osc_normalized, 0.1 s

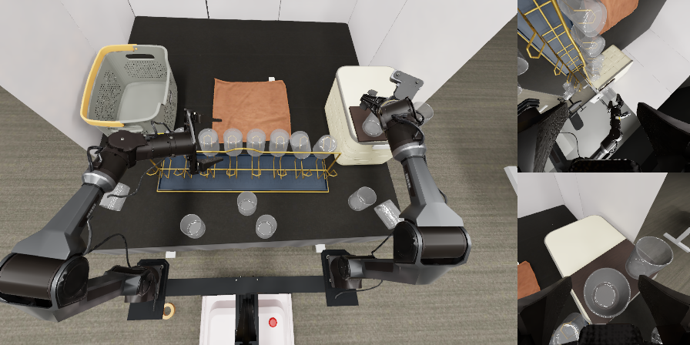R 423 -425 321, 60 -46 -65, -60 -80 1, 97. L 333 72 311, 34 -84 -42, 75 -2 66, 97. Camera 0 0 850, 40 -6 -92, -5 -100 4

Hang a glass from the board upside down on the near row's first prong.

[0.000, 0.001, -0.048, 0.000, 0.000, 0.000, -0.95, 0.000, 0.000, 0.000, 0.000, 0.000, 0.000, -0.95]
